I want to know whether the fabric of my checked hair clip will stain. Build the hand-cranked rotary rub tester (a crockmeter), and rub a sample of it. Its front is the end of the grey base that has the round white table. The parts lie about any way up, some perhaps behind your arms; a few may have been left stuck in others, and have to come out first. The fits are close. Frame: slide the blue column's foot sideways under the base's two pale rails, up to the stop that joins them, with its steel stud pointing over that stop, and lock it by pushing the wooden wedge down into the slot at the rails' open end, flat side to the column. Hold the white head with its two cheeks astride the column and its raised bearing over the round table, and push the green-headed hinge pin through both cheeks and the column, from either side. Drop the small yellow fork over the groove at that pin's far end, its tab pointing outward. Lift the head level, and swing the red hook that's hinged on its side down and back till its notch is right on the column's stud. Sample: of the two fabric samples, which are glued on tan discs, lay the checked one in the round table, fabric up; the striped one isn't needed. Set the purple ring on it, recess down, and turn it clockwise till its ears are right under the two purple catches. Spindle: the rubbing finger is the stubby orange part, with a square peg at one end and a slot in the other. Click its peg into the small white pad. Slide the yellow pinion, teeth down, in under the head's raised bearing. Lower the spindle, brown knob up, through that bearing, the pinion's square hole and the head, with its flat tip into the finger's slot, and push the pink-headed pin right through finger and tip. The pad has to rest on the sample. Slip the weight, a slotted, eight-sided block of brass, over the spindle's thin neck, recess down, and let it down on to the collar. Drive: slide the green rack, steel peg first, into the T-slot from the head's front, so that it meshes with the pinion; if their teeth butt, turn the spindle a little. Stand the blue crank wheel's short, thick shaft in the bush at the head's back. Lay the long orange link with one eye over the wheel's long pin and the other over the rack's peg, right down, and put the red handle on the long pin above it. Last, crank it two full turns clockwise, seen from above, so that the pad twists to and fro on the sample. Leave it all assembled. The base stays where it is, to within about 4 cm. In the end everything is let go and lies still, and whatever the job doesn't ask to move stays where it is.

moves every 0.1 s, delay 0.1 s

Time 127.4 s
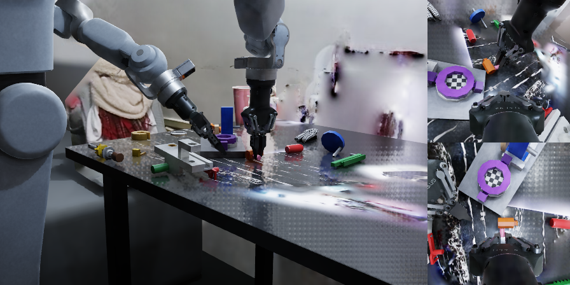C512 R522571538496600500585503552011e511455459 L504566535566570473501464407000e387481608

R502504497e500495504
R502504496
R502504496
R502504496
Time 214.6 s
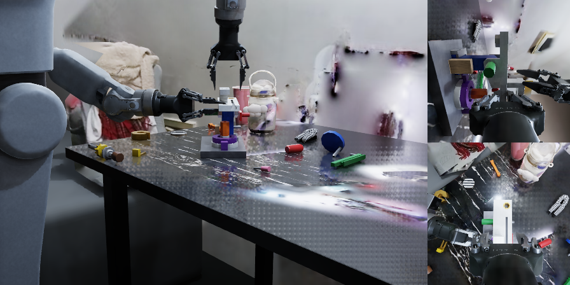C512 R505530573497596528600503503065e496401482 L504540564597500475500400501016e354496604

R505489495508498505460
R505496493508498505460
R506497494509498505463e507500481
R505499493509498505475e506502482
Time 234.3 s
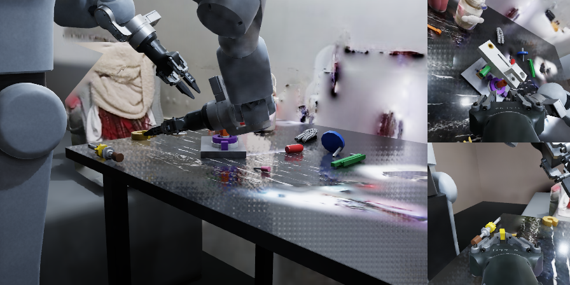C512 R455554548412529538543512590012e503480449 L485533565569572493551445434031e355473618

R543468487491512507490e505485470
R543470489490512508490
R541472492490512509490
R541474494490512509490
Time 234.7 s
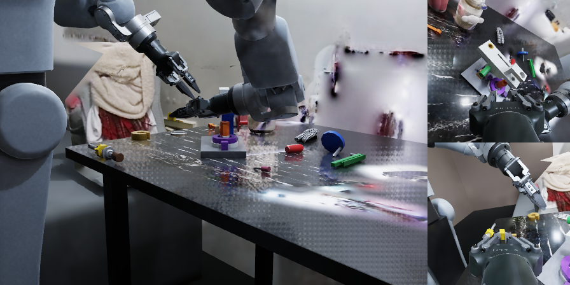C512 R470542543416525547553529580012e505474439 L485533565569572493551445434031e355473618

R540477496490512509490
R538479498491513509490
R536480500491512510490
R535482501491512511490
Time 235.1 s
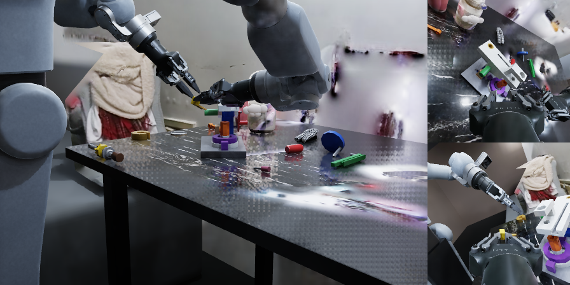C512 R487532542422520560561551561012e505470432 L485533565569572493551445434031e355473618

R533484505491512511490
R531486505491511511490
R529487509492511512490
R529489511493512512490
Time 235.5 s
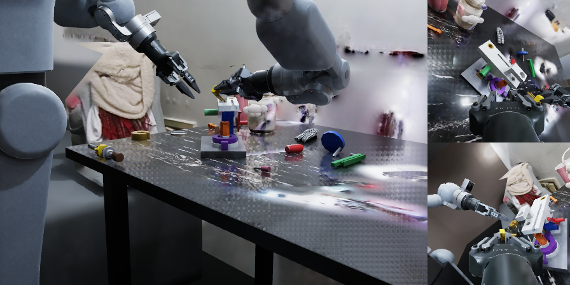C512 R497526544429516569559566546012e505468431 L485533565569572493551445434031e355473618

R526492512493511512490
R523494513492510513490
R521496517493510514490
R519497519494510514490
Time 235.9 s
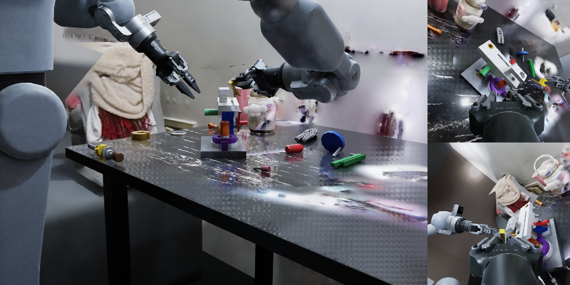C512 R509522551439511579549583527012e505469432 L485533565569572493551445434031e355473618

R516500521494510514490
R515500522494510515490
R513503525495509515490
R512505527495509515490e501505517
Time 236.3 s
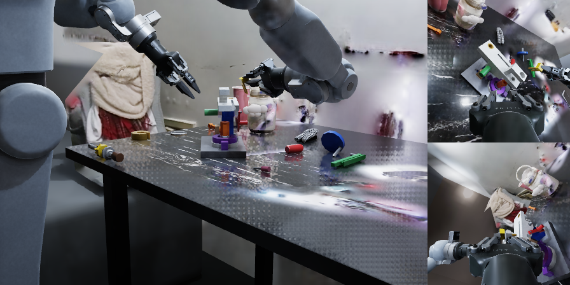C512 R516522560450506586533593513012e505472436 L485533565569572493551445434031e355473618

R509507530495509516490e501505520
R507510530495508515490
R503511531497507514490
R499512528498505511490
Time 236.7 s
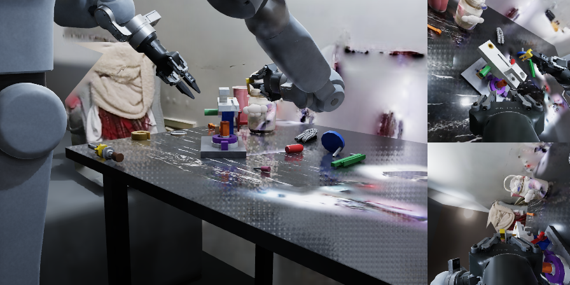C512 R520525573460501592512599505012e505475443 L485533565569572493551445434031e355473618

R499511524498504509490e499505521
R500508516498503506490
R497510510499502503490
R496509507500501502490
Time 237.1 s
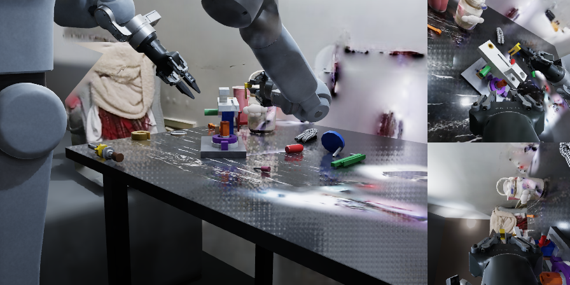C512 R520528580465499594503600502012e504478449 L485533565569572493551445434031e355473618

R494511505500501502490e501498510
R496507504e503495510
R496508503499500501490
R498505504
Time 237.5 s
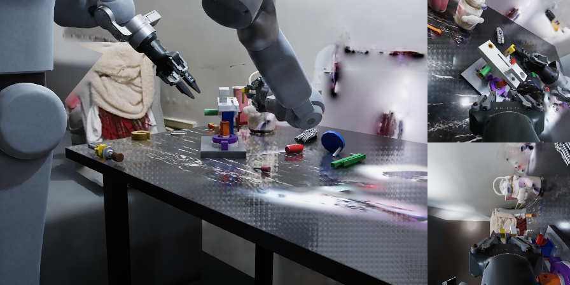C512 R518532581466498594501600502012e504478451 L485533565569572493551445434031e355473618

R497506503
R496507503499501501490
R498505502e502494507
R498501501e503494507
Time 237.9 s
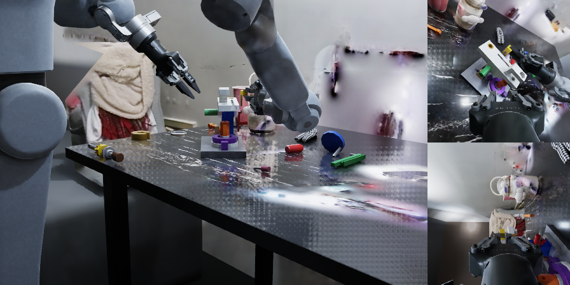C512 R517534583467498594499600502012e504479453 L485533565569572493551445434031e355473618

hold
hold
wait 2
R498502501
R497505500500501499490
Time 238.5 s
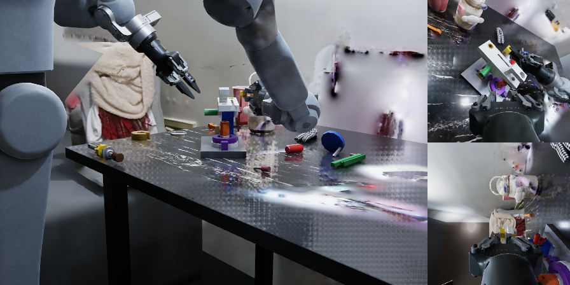C512 R517534583467498594499600501012e504477454 L485533565569572493551445434031e355473618

R497506500
R497507499500502500490
R498507499500503499490
R496507498e502495501
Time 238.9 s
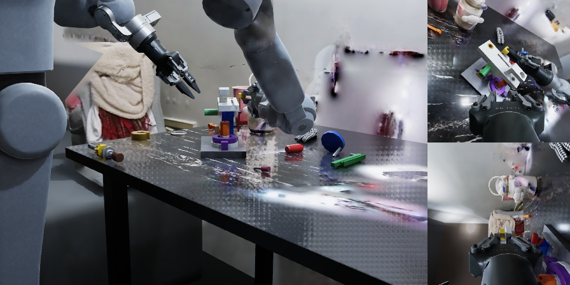C512 R516536583469499595501600501012e504478454 L485533565569572493551445434031e355473618

R499505499e503494505
R499505500
R501504500
R501504499
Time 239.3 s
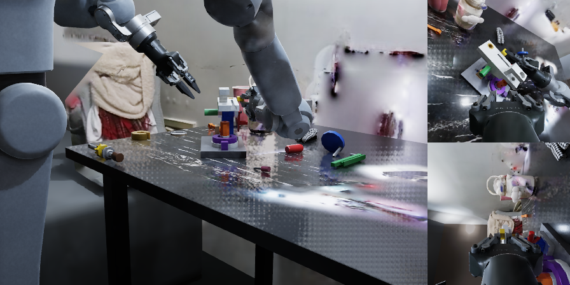C512 R515538583470499595501600502012e504477455 L485533565569572493551445434031e355473618

R500507499
R500509499
R500508499
R500509499
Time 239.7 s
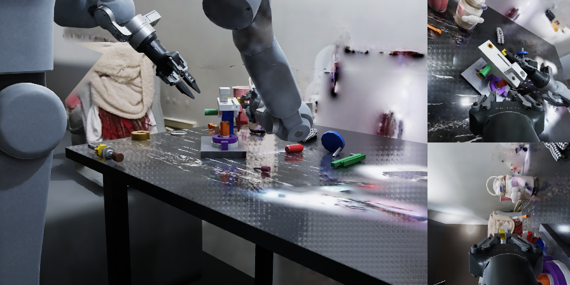C512 R515539583470498595501600503012e504478456 L485533565569572493551445434031e355473618

R500500500500500500490
hold
hold
hold
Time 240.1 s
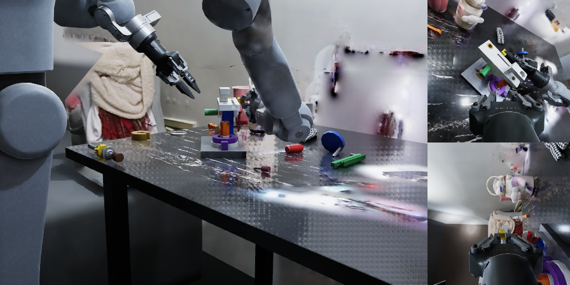C512 R515539583470498595501600503012e504478456 L485533565569572493551445434031e355473618

R500500499
R500499499498500499490
hold
R500497499
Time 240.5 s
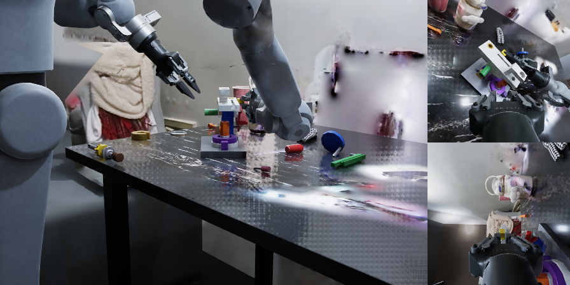C512 R515539583470500595502600501012e504478455 L485533565569572493551445434031e355473618

hold
hold
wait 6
R501501500500501501490
R501503500
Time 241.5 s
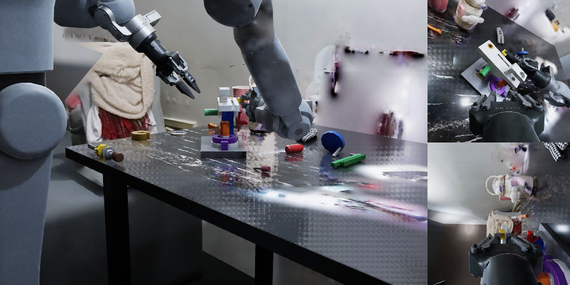C512 R515538583470499595501600501012e504477455 L485533565569572493551445434031e355473618

R500506500
R500507500
R500508500
R500509500
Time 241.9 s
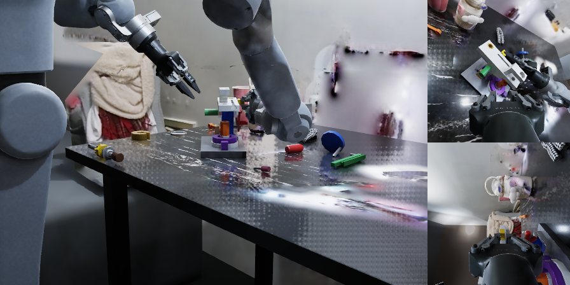C512 R515540583470499596501600501012e504478455 L485533565569572493551445434031e355473618

R500509500
R500509500
R500509500e499501508
R500508500e499500508
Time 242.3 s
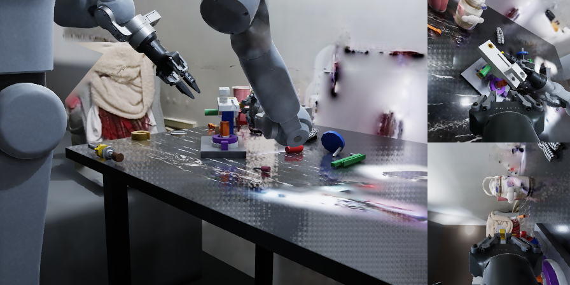C512 R515543583471499596500600501012e503480457 L485533565569572493551445434031e355473618

R499505500
hold
hold
hold
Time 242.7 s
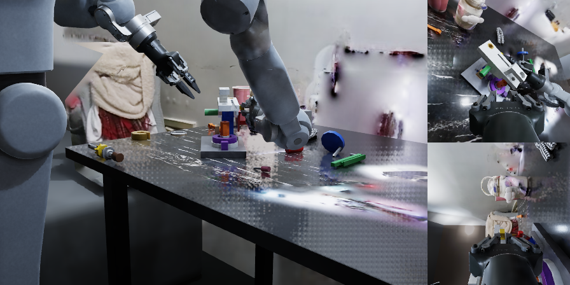C512 R515544583471499596501600501012e503480459 L485533565569572493551445434031e355473618

R500501500500500499514
R500501500500500499507
R500501500500500500505
R499503500
R498503500
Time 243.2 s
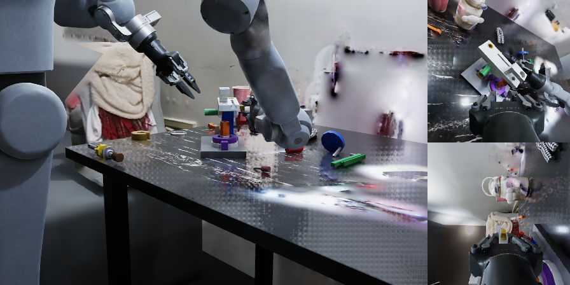C512 R516543583471499596501600502018e503480458 L485533565569572493551445434031e355473618

R498503500
R504503486499500499500
R509504472499501498500
R511504472
R514504482499505493514
R516506488499508486514
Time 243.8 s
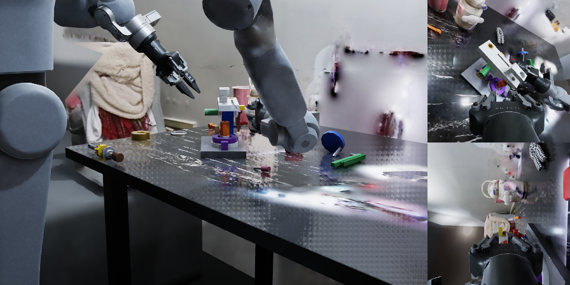C512 R519545574473501596505600500020e504478452 L485533565569572493551445434031e355473618

R519506486498509484510
R519505488498509485500
R518505489497508485500
R518507489496508484500
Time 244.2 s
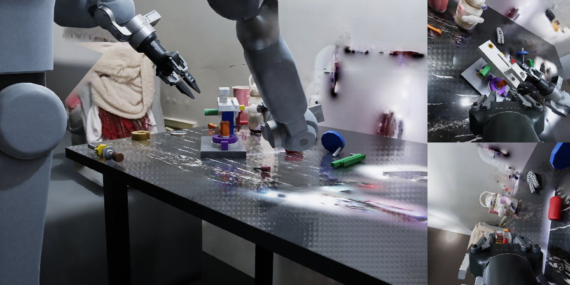C512 R529549569489510599531595493031e505474444 L485533565569572493551445434031e355473618

R519505488496508484500
R518506488496508485500
R518506489495507485500
R518507489494507484500
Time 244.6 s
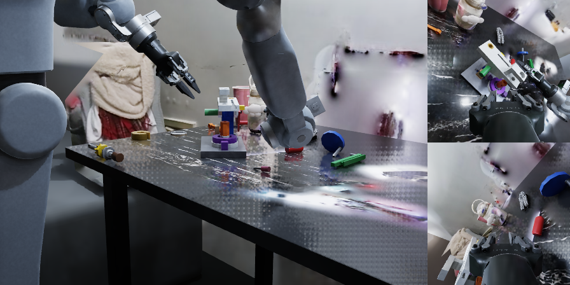C512 R538552564505518598551584482031e506470438 L485533565569572493551445434031e355473618

R519506489494507484500e499496487
R518507489493507485500e499497488
R520506489493507485500
R518506489492506485500
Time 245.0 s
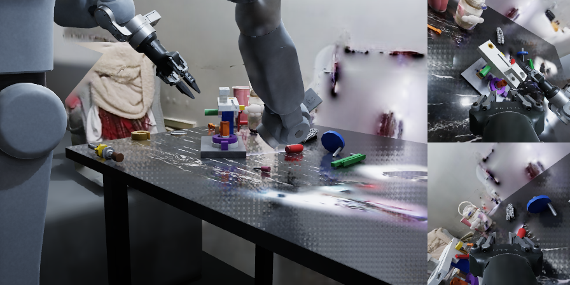C512 R546556559521525595567567468031e506468434 L485533565569572493551445434031e355473618

R519506489491506485500
R518506489491505485500
R518506489491505485500
R519507489490505486500
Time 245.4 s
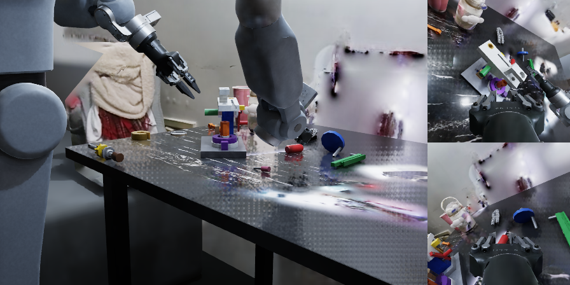C512 R555559553536532588576545453031e507465434 L485533565569572493551445434031e355473618

R518507491489505487500e501498500
R518506491489505486500e500500500
R518506490489505488500
R514507491490503490500
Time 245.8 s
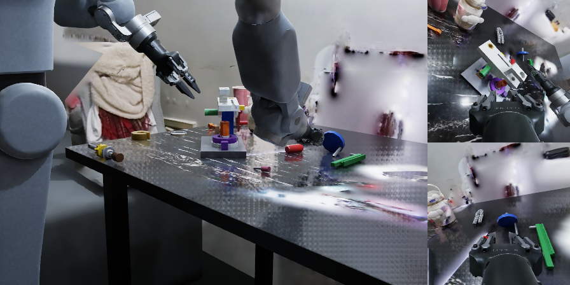C512 R563562549547537580578524443031e508464435 L485533565569572493551445434031e355473618

R510503497493502492500
R509504499495502494500
R508504502496501496500e499506502
R509503503497500497500e498507500
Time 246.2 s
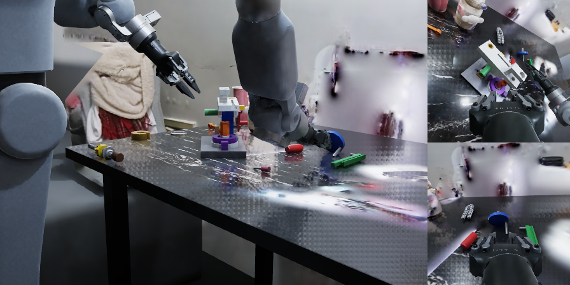C512 R567564547554539574578509438031e508463438 L485533565569572493551445434031e355473618

R508504500497501498500
R508504500497501497500
R506503502497501497500
R507504501497501498500
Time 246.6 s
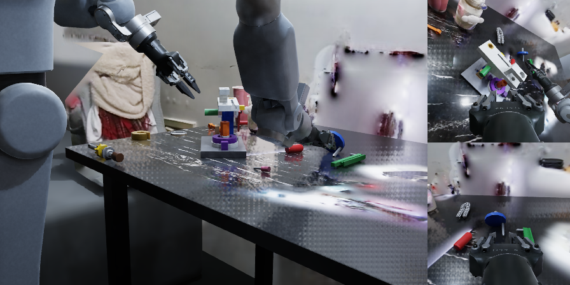C512 R571565547557540572577503437031e508464439 L485533565569572493551445434031e355473618

R504503502
R502500501
Re498504497
Re498504497
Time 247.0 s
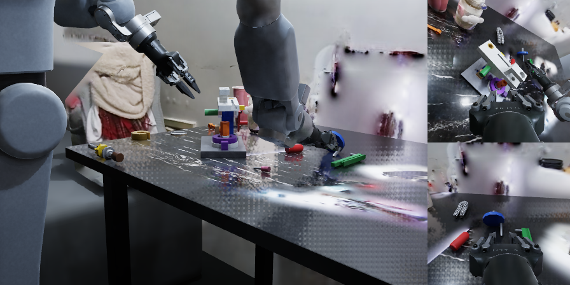C512 R572565548557541571578501437031e508465440 L485533565569572493551445434031e355473618

hold
hold
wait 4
R505506507500500499500
R510510512499501498500
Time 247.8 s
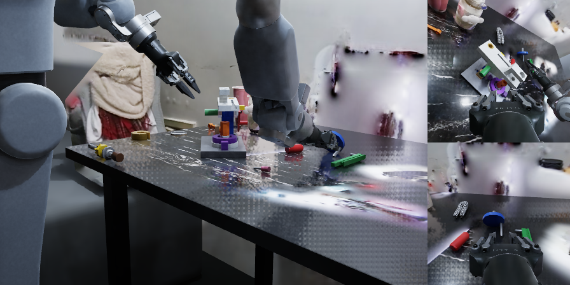C512 R573567548558541571577501437031e508466441 L485533565569572493551445434031e355473618

R509508512
R509505510
R509505508
R507504508
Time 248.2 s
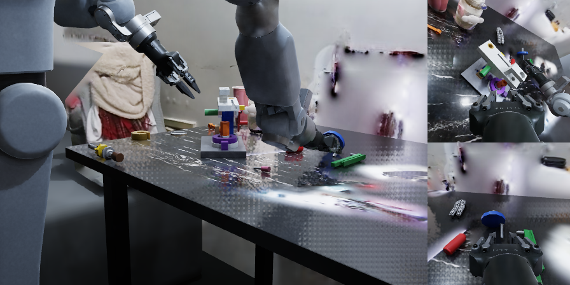C512 R576570553559541570577499436031e507469446 L485533565569572493551445434031e355473618

R505503506
R504503505
R504503505e497508503
R505503506e497508503
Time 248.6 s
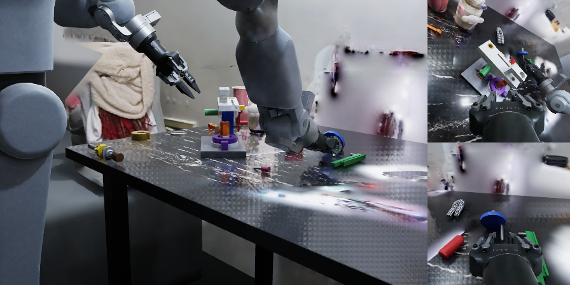C512 R577571554559541570577499436031e507471448 L485533565569572493551445434031e355473618

R506503505
R503501504500500500468
R501500502500500500468
R501499501500500500479
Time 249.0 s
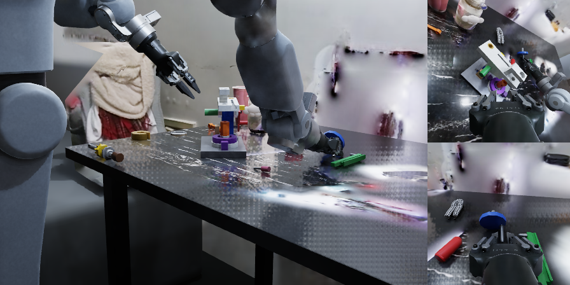C512 R579572556559541570577499436014e506473450 L485533565569572493551445434031e355473618

R501499501500500500493
R501499501500500500493
R501499501500500500493
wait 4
R498485504500499498493
R496470507499497497493
R491470517496492493493
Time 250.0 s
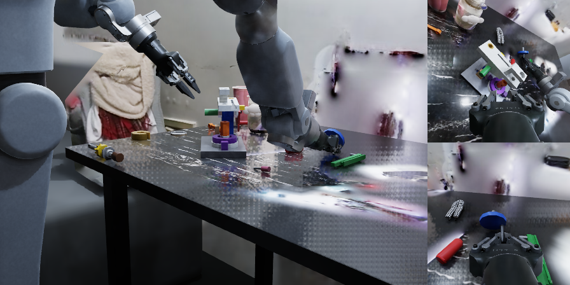C512 R578568557558541570578497437008e507471450 L485533565569572493551445434031e355473618

R487478524493488489493
R482487527492487489493
R484488527492488488493e502493511
R486488525493488487492e501494510
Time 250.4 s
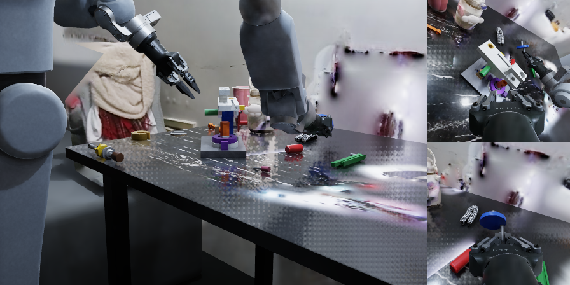C512 R573560567552540575585476454008e509464452 L485533565569572493551445434031e355473618

R486487524493488488493
R487487523493488487493
R487485523494489487492
R487487521493489487492
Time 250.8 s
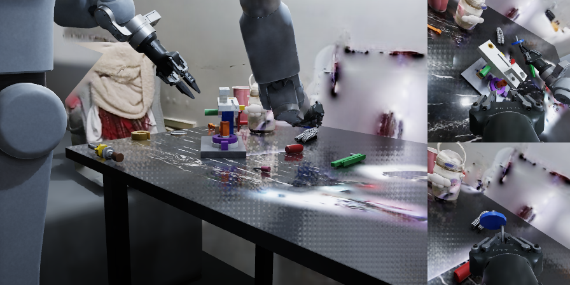C512 R567555576546539580585457472008e510460458 L485533565569572493551445434031e355473618

R487486521493488486493
R488485520494489485493
R488486519494489485492
R487486519494489486492e500492509
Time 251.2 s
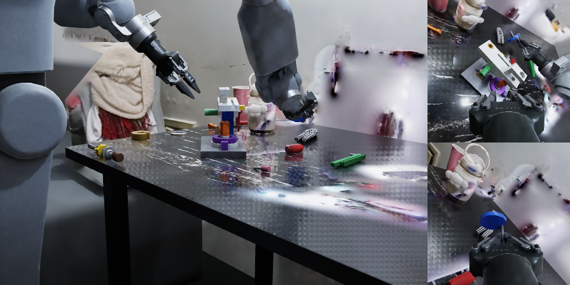C512 R562549584541538583577437491008e510455463 L485533565569572493551445434031e355473618

R488485519495490485492e500492508
R488484518496490485493
R486484519496489485492
R488484517496490485492
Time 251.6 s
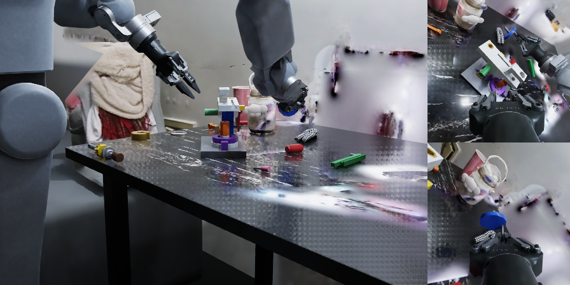C512 R558544591537536586564423505008e510451467 L485533565569572493551445434031e355473618

R488484516496490485492
R487484516496489485492
R487484516496489484492
R487484515496490484492
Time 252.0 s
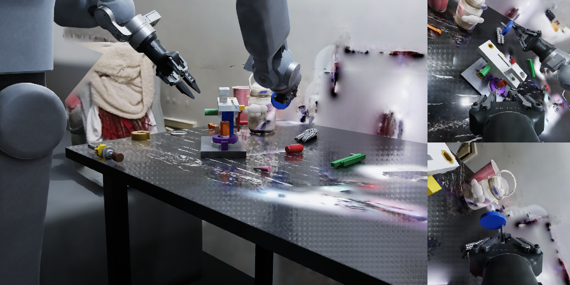C512 R553537598530533589540410520008e509445473 L485533565569572493551445434031e355473618

R486484515497490485492
R485484514497489485492
R485485513497489484492
R485484513498489484492e498492505
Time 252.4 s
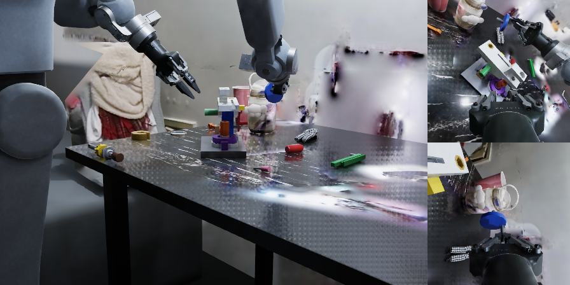C512 R547531604524532592515405529008e508440477 L485533565569572493551445434031e355473618

R484485513498489485492e499493504
R485485512498490485492
R484484512499489484492
R482486511499489485492
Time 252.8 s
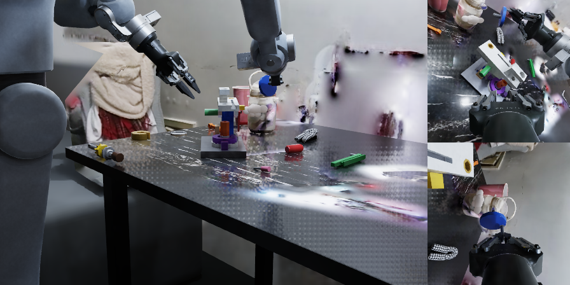C512 R541525609516530594488406532008e507436480 L485533565569572493551445434031e355473618

R483488509498489485492
R482487509498489485492e498491502
R482487508498489485492e499492500
R482487507499489486492
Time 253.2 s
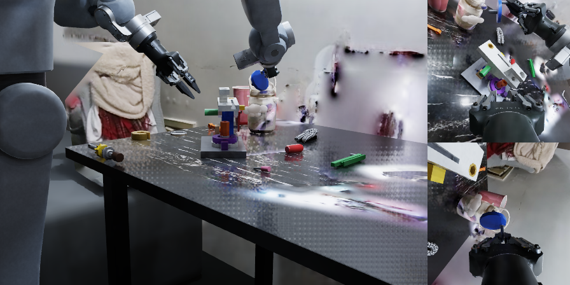C512 R535521612508530595465412531008e505431483 L485533565569572493551445434031e355473618

R482488507499488485492
R480490506499488485492
R481492504499488485492e498492501
R480493503499488485492e499493499
